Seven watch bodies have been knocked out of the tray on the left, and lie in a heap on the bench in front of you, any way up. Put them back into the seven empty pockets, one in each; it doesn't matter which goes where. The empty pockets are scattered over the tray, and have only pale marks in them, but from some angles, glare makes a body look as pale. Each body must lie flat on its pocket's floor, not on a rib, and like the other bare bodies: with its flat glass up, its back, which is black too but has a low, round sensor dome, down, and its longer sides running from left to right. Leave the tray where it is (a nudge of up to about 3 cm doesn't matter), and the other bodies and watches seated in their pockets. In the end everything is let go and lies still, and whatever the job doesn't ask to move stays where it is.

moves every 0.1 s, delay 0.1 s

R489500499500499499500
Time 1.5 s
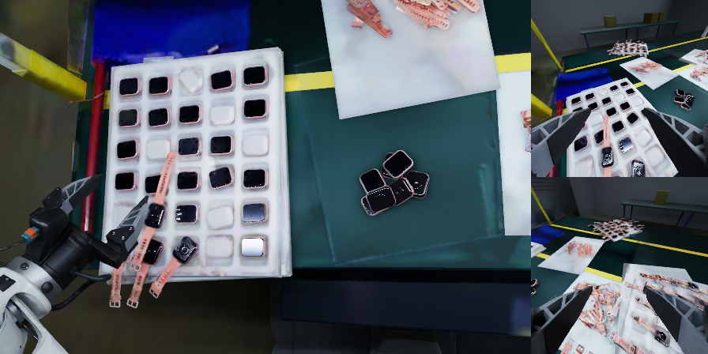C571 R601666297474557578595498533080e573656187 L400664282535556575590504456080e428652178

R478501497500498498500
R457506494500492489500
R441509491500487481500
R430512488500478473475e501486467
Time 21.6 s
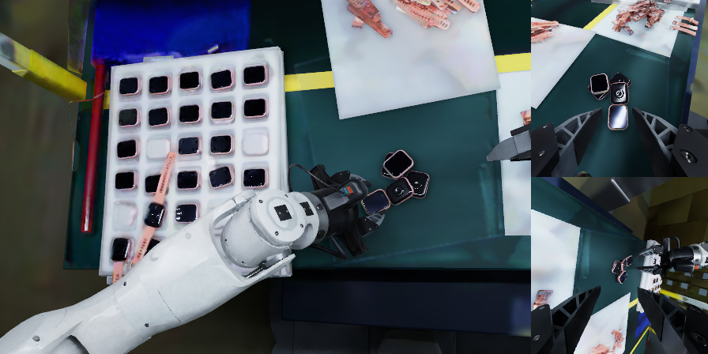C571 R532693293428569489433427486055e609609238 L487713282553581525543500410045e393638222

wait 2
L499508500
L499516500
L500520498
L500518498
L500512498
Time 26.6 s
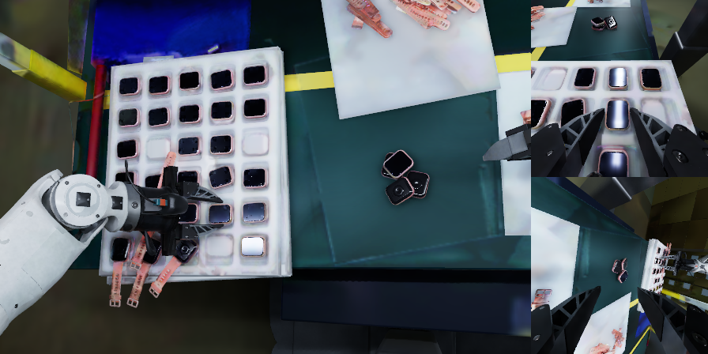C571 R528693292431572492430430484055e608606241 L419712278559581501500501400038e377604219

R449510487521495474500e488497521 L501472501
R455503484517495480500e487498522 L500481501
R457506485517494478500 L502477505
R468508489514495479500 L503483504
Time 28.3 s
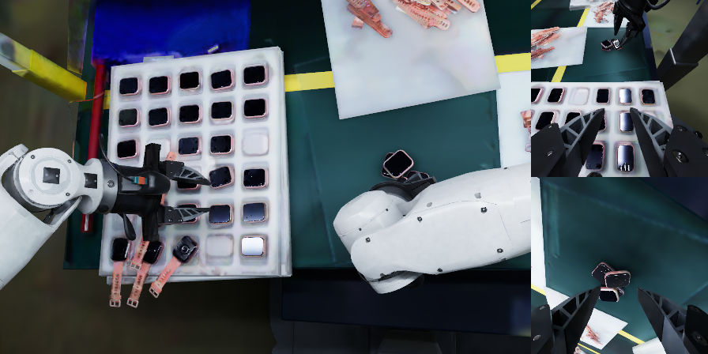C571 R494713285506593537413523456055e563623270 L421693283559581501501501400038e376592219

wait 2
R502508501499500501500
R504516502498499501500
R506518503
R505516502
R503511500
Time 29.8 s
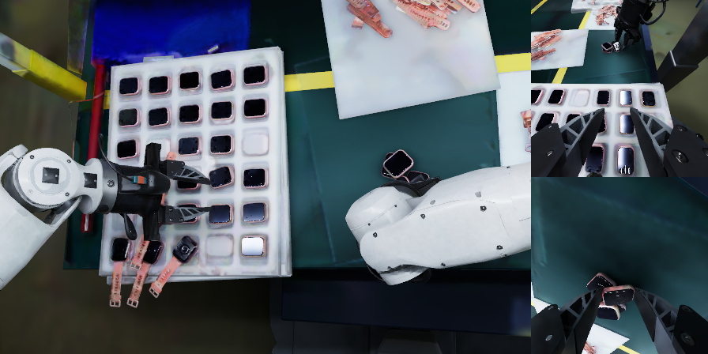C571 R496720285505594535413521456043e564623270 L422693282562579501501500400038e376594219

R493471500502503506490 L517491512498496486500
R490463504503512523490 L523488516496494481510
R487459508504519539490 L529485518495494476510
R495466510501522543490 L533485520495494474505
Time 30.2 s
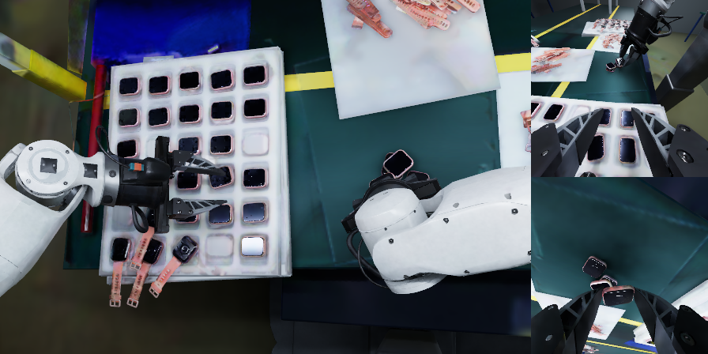C571 R488705287479589541405492469043e575621265 L433688286581558500507491401047e378606221

R498474509498521544490 L535484521494494474500
R500480509494520544490 L536485520494495475500
R501483508491518545490 L536486519494496475500
R501486508488515545490 L537487517493498477500
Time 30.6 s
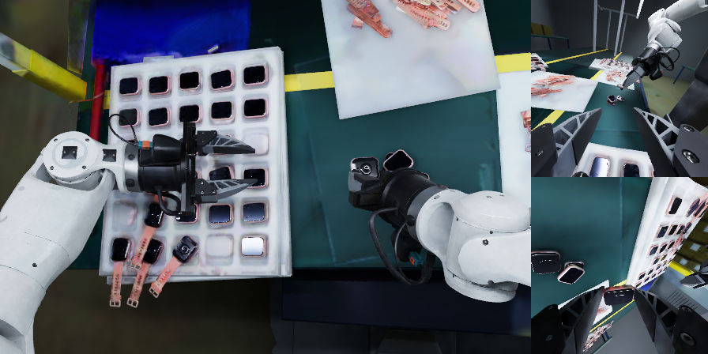C571 R482691291436559549430429494043e594625249 L448681293597524502508477403047e384623224

R501491508486512544490 L537489516494499479500
R498491508484508545490e502527467 L535491514496499484500
R495491507483504545490e491533475 L532495510496499488500
R493495505483501539490 L526497507498500492500
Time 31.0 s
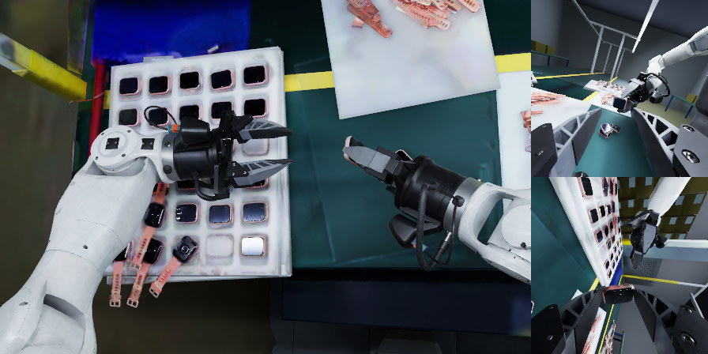C571 R481683296414515550492402516043e597633238 L463678298600500502502468405047e392635228

R489496503485498534490 L522499504499500495500
R488494504491498523490 L514500503
R488496504495499513490 L510500501
R492496502498499506490 L505500501
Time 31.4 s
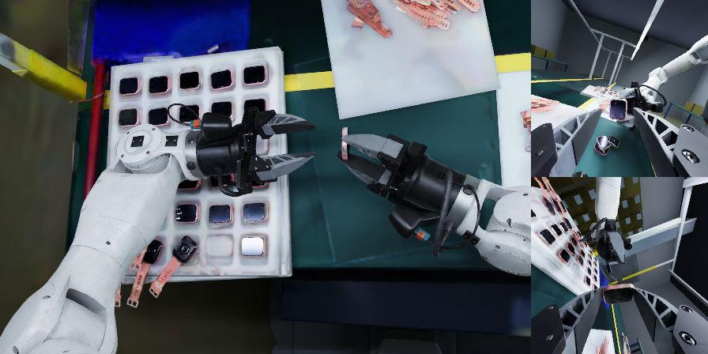C571 R477680298412490547526408530043e591641236 L469678299600496503501466406047e396639230

R496499500 L503500500
hold
Le498497503
Le498497503
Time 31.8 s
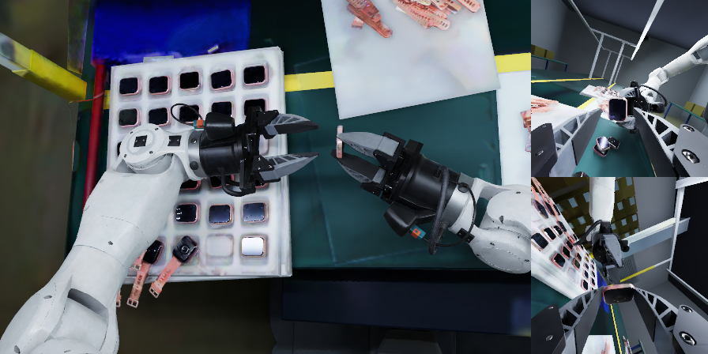C571 R476680298412489547527409530043e589642236 L470678298600496503501466406047e396639230

hold
hold
hold
hold
L507502501501501498500
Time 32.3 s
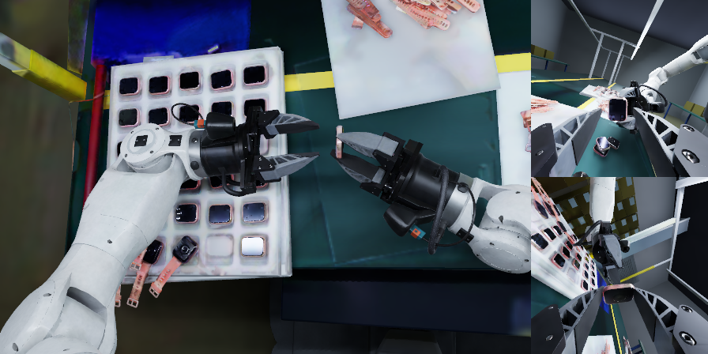C571 R476680298412489547527409530043e589642236 L470678298600496502501466406047e397639231

L514504501503502496500
L517505500502502496500
L515504500
L510502500
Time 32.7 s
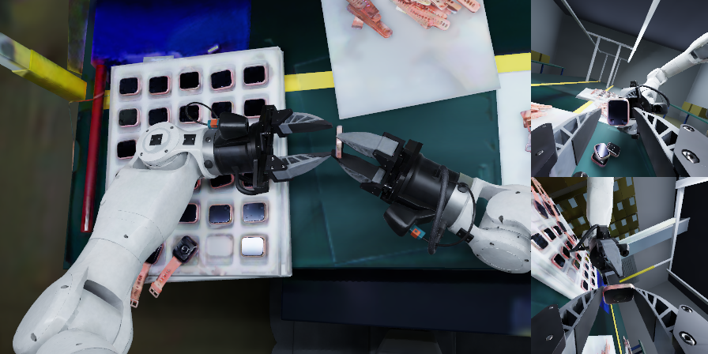C571 R476680298412489547527409530043e589642236 L476680299600492500498469405047e400642232

L507501499
L504500499501500500478
L502500499500500500478e496495504
L501501499500500500488e496495504
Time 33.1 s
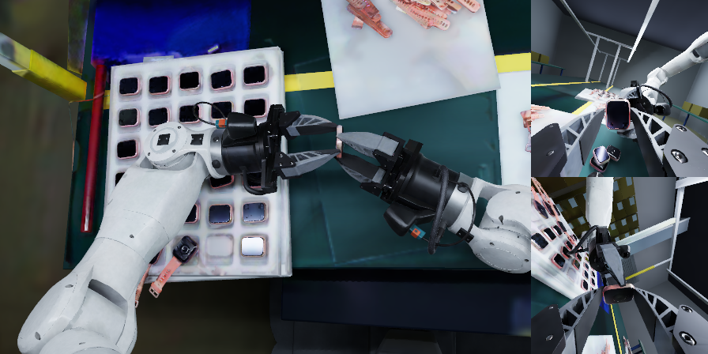C571 R476680298412489547527409530043e589642236 L477680298600491501498469405036e400642233

L500501499500500501491
R500500500500500500514 L500501500500500500491
R500500500500500500512 L500501500500500500491
R503500499500500500508 L497500500
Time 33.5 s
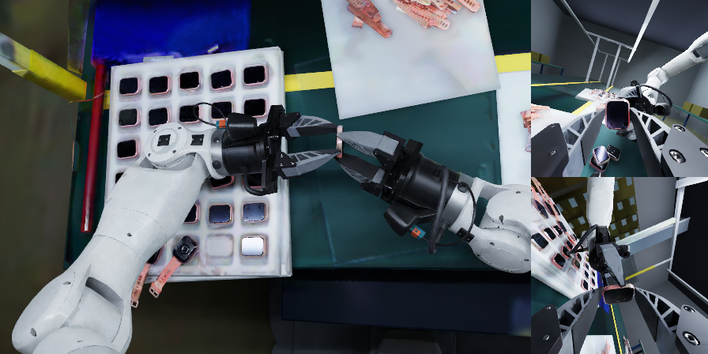C571 R476680298412489547527409530054e589642236 L477680298600491500498469405036e399641233

R505500497 L493499500
R511502495 L480498501501500502490
R516504493 L468498503501500505490
R525512491487500493500 L448503507503499515490
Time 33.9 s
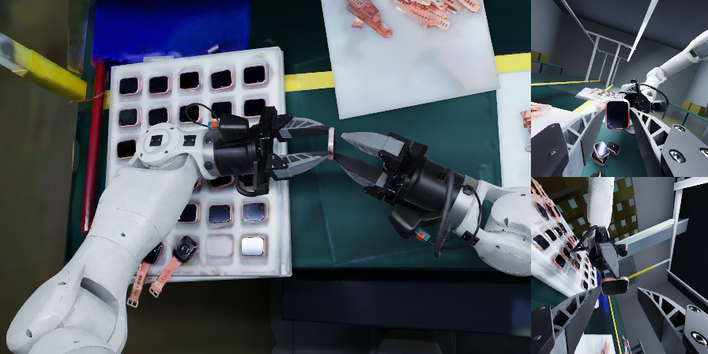C571 R479680296412488546528409530054e593639235 L470680298600495500498470405036e396637233

R531518489476499488500 L435508509505500524490
R532518491470500485500 L429510510506500529490
R529520495466503482500 L431511510507501531490
R525518498465506481500 L432514509506503533490
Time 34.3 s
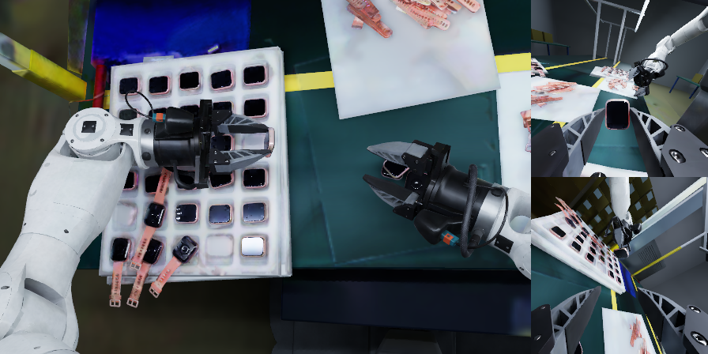C571 R489690290414528543511428569054e602631231 L442685302594535500507480402036e387626233

R522517500466508481500e509486498 L432514510506503533490
R519517500468510481500e500497504 L432515511506504533490
R516520497468512480500 L433517510505505533490
R511522497471513480500 L435519511505505532490
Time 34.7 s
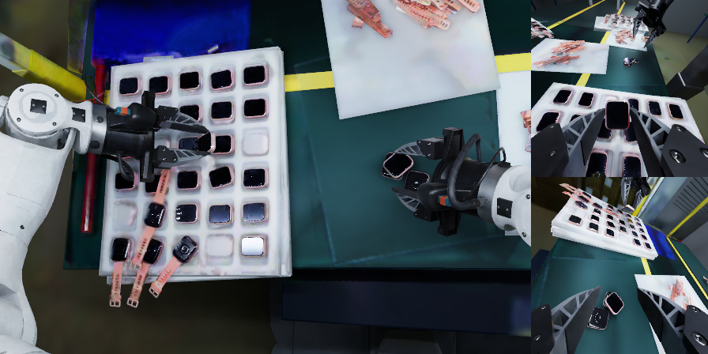C571 R499701288435571528509471595054e603627233 L414694306565576499507493401036e383616234

R508520502474514481500 L434522510504506532490
R505523501480512484500 L444524508502505526490
R502523503486510487500 L456525507502504521490
R500520500492506493500 L474523504501502512490
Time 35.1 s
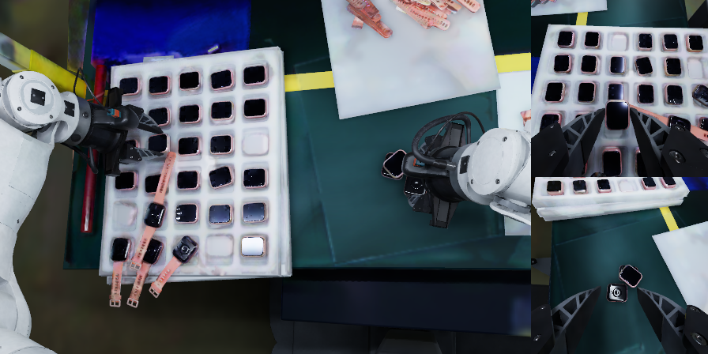C571 R504711288459591511524498597054e596631241 L389704310529596500500500400036e384615236

R497513502498502499500 L489518502500500504490
R499508500 L496510501
R501504499 L499502500
hold
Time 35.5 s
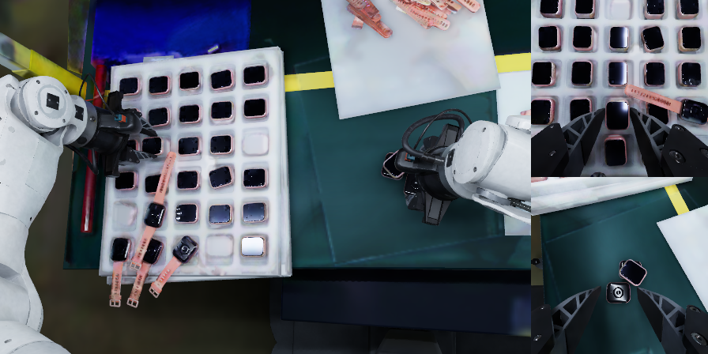C571 R503714288460591511526500597054e592634243 L387709310525597500500500400036e385617238

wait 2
R501509500499500498500 L499503500500501503490
R502517500499501496500 L500506500500501507490
R500517500 L502507500500501507490
R499516499 L502508499500501504490
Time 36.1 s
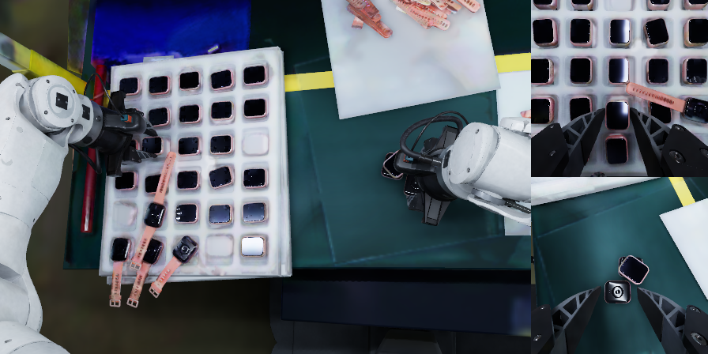C571 R503719288463592510526500596054e591635244 L386710311518598500499501400036e385617238

R499511499 L500508498
R500507499 L501507498
R500503500500500500479 L500505498
R500502500500500500479e500495506 L500504498
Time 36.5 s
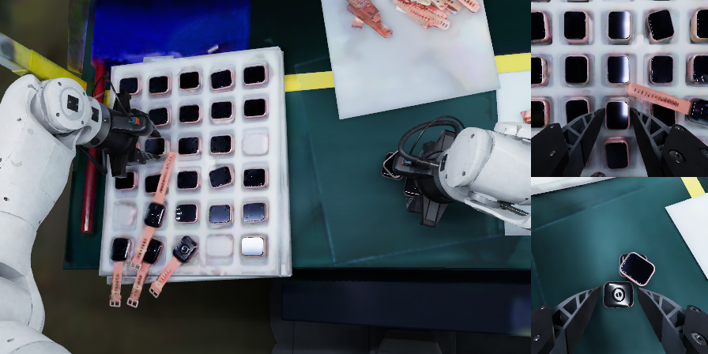C571 R503723288463592510526500596045e590636244 L386712311517599501499501400036e385617238

R500501500500500500488e500494507 L500503498500500500514
R502501501500500499491 L500503498
R502501501500500499491 L500502499500500500496
R502501501500500499491 L500501499500500500491
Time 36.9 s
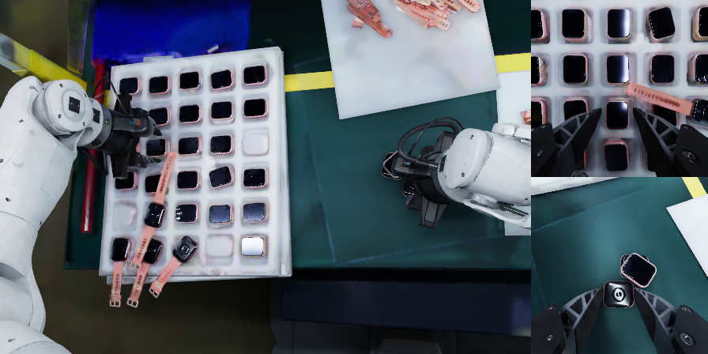C571 R502723288463592510526500597043e590635245 L386713311517599501499501400043e385617238

R502498501 L500497499
R502495500 L500493498
R500485500500501501490 L505480498500500497500
R498476501500501502490 L510469498501500494500
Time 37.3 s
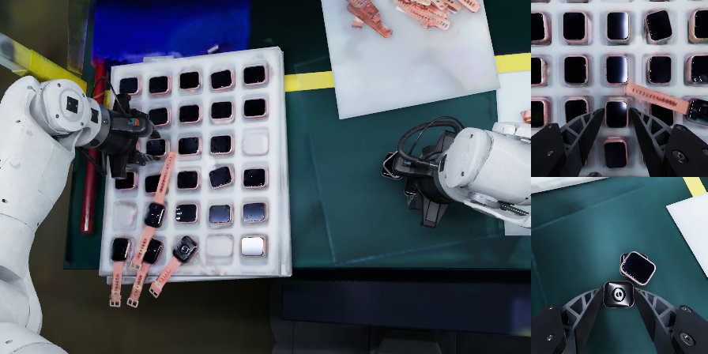C571 R503720288464593510527501596043e591634244 L388710310519598500499501400038e383615236

R492461506496509515490 L529460496505501483510
R486449508493516527490 L547455491508503473510
R489453507488520533490 L553459487509503470506
R487460504484520536490 L556463486509502468500
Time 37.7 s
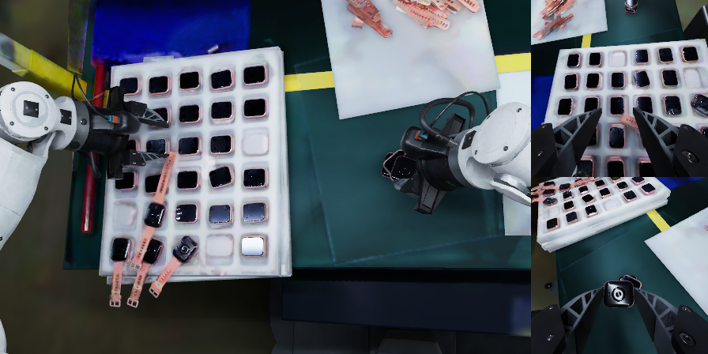C571 R496700292435575512541521589043e596633238 L405691308552585509499511401048e379608229

R487467505480518537490 L559468484509502468500
R484469504478515538490 L560470484510502468500
R483471506476512537490 L563473484509502468500
R480470506475508538490 L564476484508502468500
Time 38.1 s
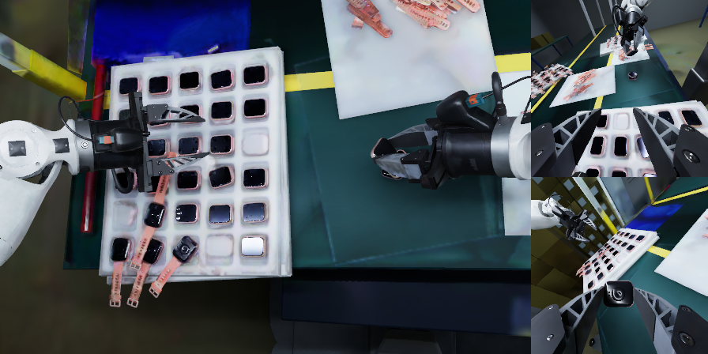C571 R490685295406532514533568566043e596638230 L431676302586547518506526404048e378606223

R477470508475504538490 L566478486509502469500e505526496
R475470508475501538490e459535501 L568479488509501471500e509537495
R475473507479498533490e456531504 L562483492507500476500
R476477505482497528490 L556488495505500481500
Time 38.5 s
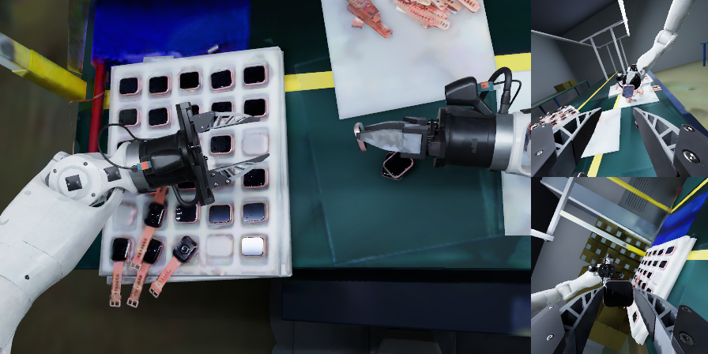C571 R483673298402484513490592538043e585648231 L458667298598506519516533407048e380615222

R480482504489498518490 L540493499503500489500
R483487502495498510490 L527498501501501496500
R490491500498498505490 L512500502e506513496
R495495501 L504498501e504509495
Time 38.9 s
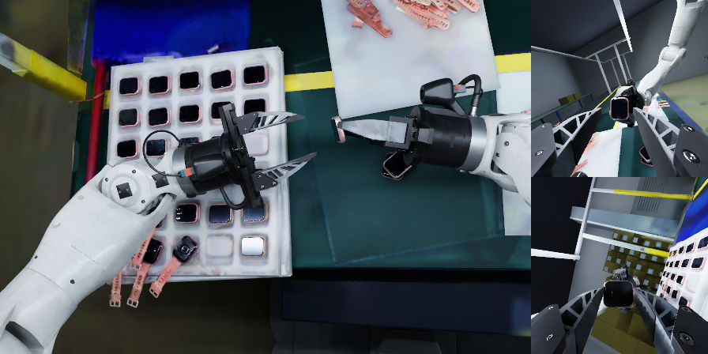C571 R477668299406469512473592527043e576653233 L470665298598497519519534408048e384624222

R498497501
R499498500
R499498500
R499498500
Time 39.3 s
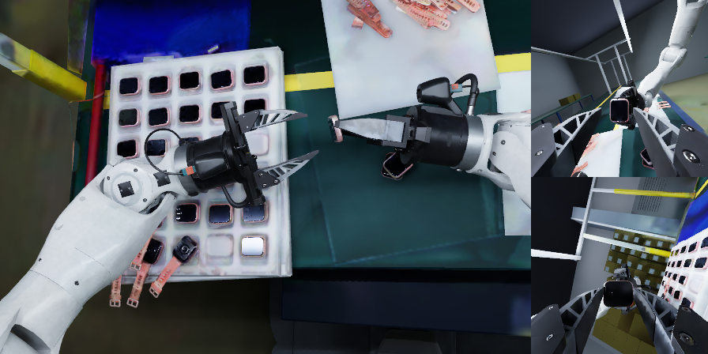C571 R477668299406468512472592527043e576653233 L470665298598496519519534408048e385626221

R499498500
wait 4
L508502502
L515504505
L517502506
L515502507e510517500
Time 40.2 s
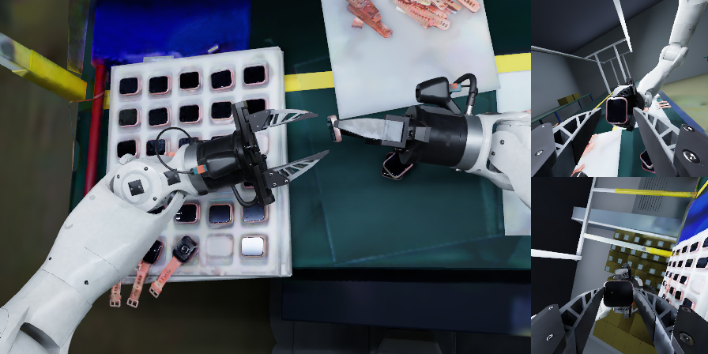C571 R477668299406468512472592527043e576653233 L475667298598497519519534408048e386629221

L510501505e509514499
L504500503
L501501502500499499478
L500501501500500499478
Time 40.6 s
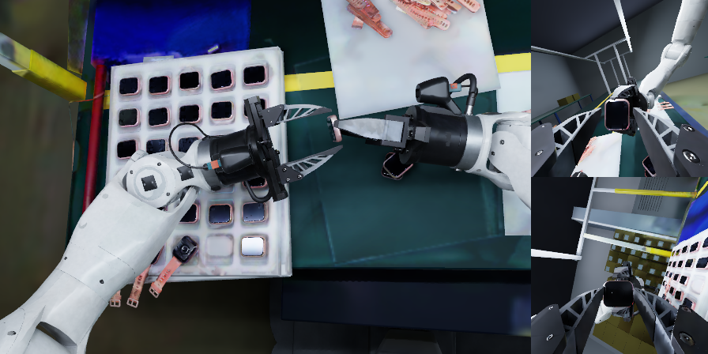C571 R477668299406468512472592527043e576653233 L478667299598496519519534408038e389632221

L499501501500500500488
L499501501500500500490
R500499501500500500514 L499500501500500500490
R501499500500500500513 L500500501500499500491
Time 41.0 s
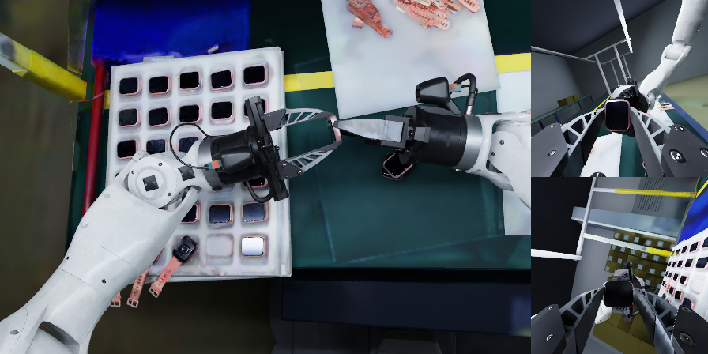C571 R476668299406468512472592527046e576653233 L478667300598495518519534408036e389633221

R502500500500500500509 L496499500
R504502500 L492499497
R508504500 L478499494500500503490e493492490
R511506499 L467500491499500505490e489484487
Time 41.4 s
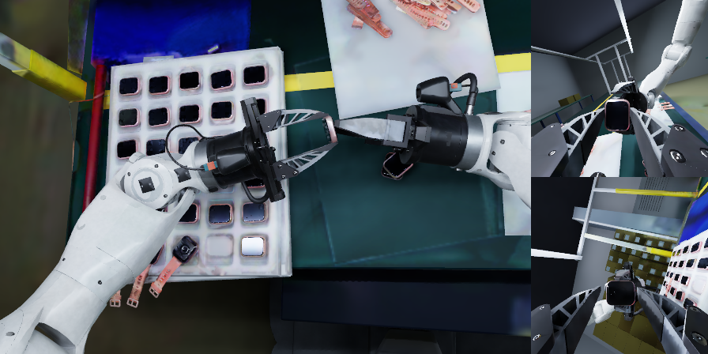C571 R477667299406467512471592528055e577652233 L474667298598497518518534408036e386628220

R518510499499501497500 L448506488495500513490
R524512498499500494500 L435514484492500520490
R534516498498500487500 L430518484492500524490
R541519499498501481500 L432521482491501525490e485442500
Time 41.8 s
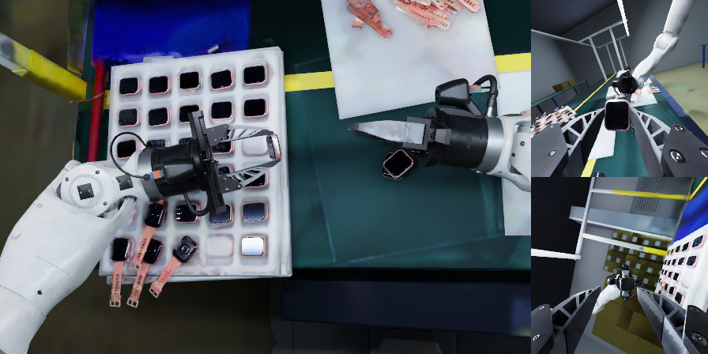C571 R486671298404476512480594526055e583649230 L449672294596523518511530405036e379611218

R547521499498501478500 L431523483490500526490e491442507
R548522498498500476500 L431525484490499526490
R548521498498500475500e532475485 L429525485491498527490
R548520499498500475500e528475487 L430525486491498527490e504457518
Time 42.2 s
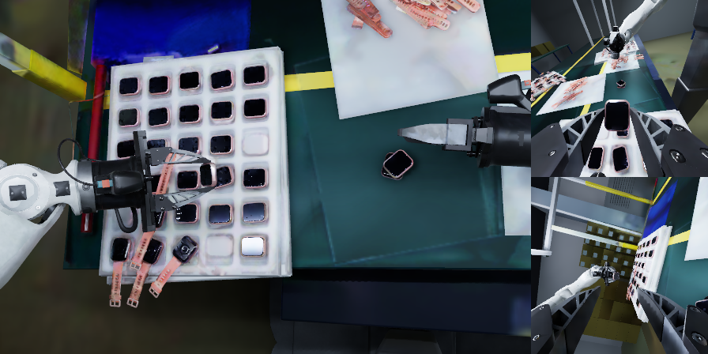C571 R503680297401509513512597522055e597640226 L420681288579559513502520402036e376590221

R546521497497501475500 L431527484490499526490e505468518
R547521498497501475500 L433531482490499527490
R543517499498500478500 L434532485492498526490
R539515500498500480500 L434531485492498525490
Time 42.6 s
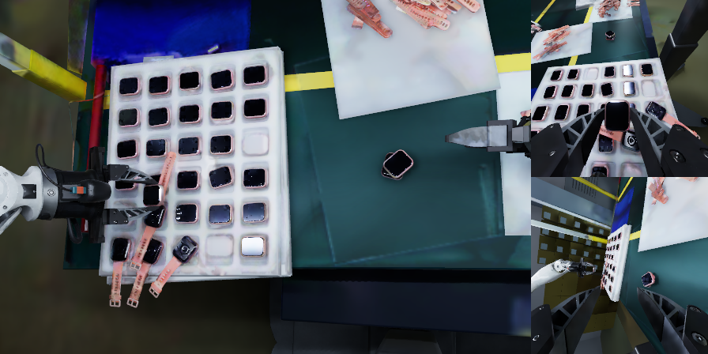C571 R521688296410542512544588517055e605631222 L391694282549587505498507400036e377582225

R530511500499500484500 L444532489494498520490
R525508500500500488500e509481502 L453532491495498517490
R517505500499500493500e507484504 L472526494497498509490
R513503503500500495500 L487520498500498503490e500560465
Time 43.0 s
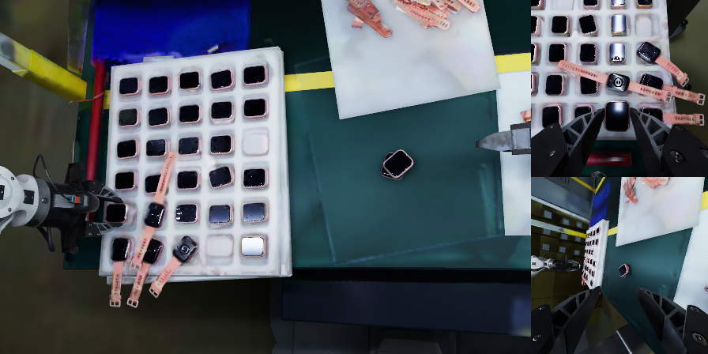C571 R530692295419557510558580515055e608625222 L372706278526597499498499400036e377591222

R507501503 L495511501e502541476
R504502500 L505501511503498498490
R503502499 L500496506
R502502499
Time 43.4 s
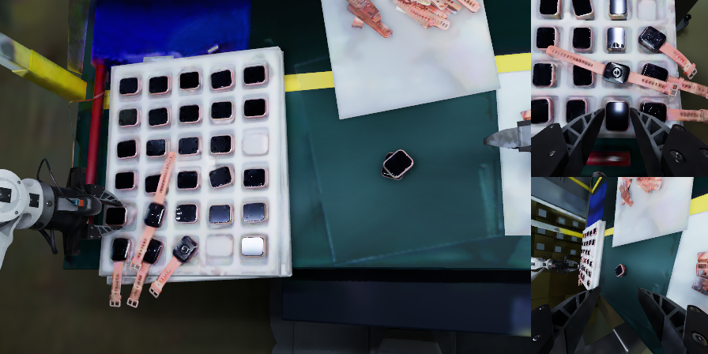C571 R531692296420559511560579515055e609623222 L370709278525597499500499400036e376602216

R502501499
R502501499
hold
hold
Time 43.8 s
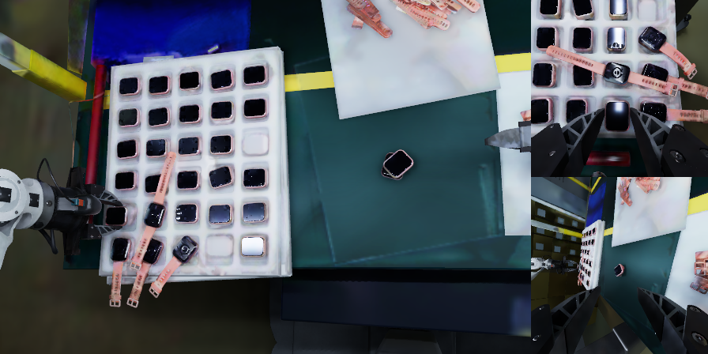C571 R532692295420559511560579515055e609623222 L370709278525597499500499400036e376603215

hold
L501505500
L502510500501501499490
L503511500
L501509501
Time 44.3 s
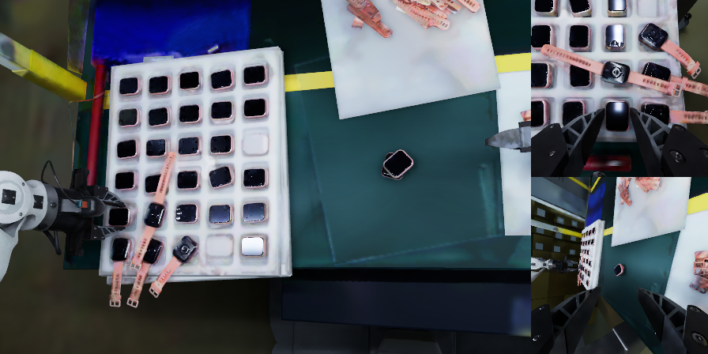C571 R532693295420559511560578515055e609623222 L371712278526597500499500400036e377606215

L500506501
L500504501
L500502501500500500514
hold
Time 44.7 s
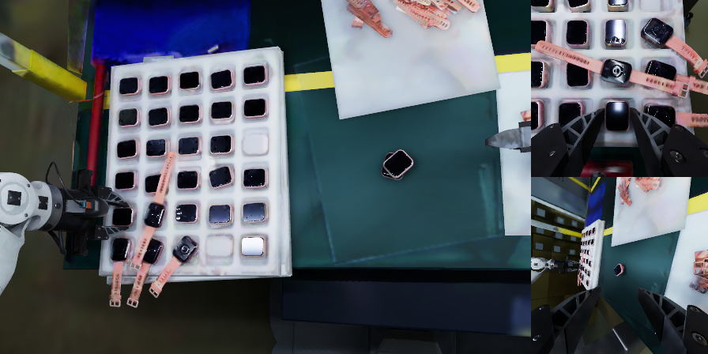C571 R532693295420559511560578515055e609623222 L371714278526596500499500400039e378609214

L500501499500500500496
L500501499499500500491
L500497499
L500493501
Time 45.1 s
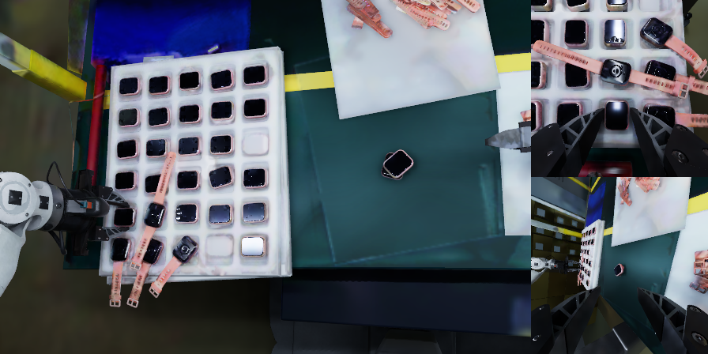C571 R532693295420559511560578515055e609623222 L371713278527596500500500400038e377607215

L505483501500501500500
L512476501500503501500
L534478502499509502515
L556483502499513503516e502513480
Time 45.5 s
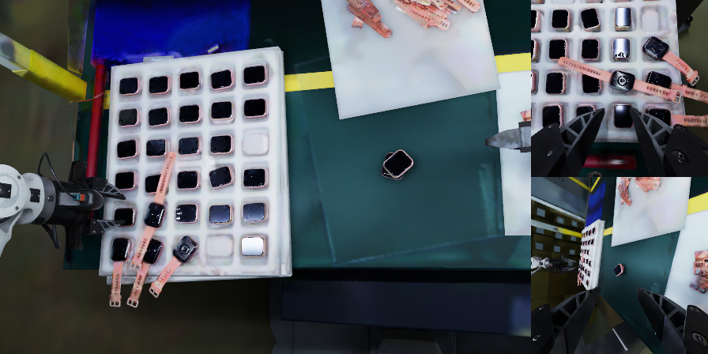C571 R532693295420559511560578515055e609623222 L377705279523597497493498400045e376598217

L569485511503512499508
L569487513501515501500
L569492510500516501500
L568494508500516502500
